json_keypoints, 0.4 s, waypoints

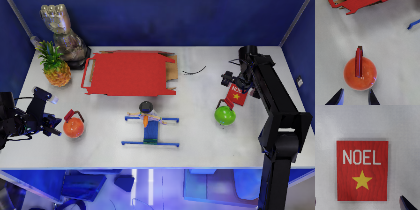R 530 -373 66, 30 -17 -94, -50 -87 0, 84. L 385 297 175, 54 -36 -76, -54 -84 1, 25. Camera 4 -4 846, 52 -4 -85, -7 -100 0
{"right": {"points": [494.4, -352.8, 178.5, 555.9, -327.8, 65.7, 504.2, -418.3, 65.6]}, "left": {"points": [319.9, 339.9, 265.9, 372.6, 277.8, 174.9, 396.9, 315.7, 174.3]}}

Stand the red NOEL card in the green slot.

{"right": {"points": [509.5, -363.4, 125.8, 571.1, -338.1, 12.8, 518.4, -429.9, 13.1]}, "left": {"points": [319.9, 339.8, 265.7, 372.4, 277.4, 174.7, 397.0, 315.7, 174.1]}}
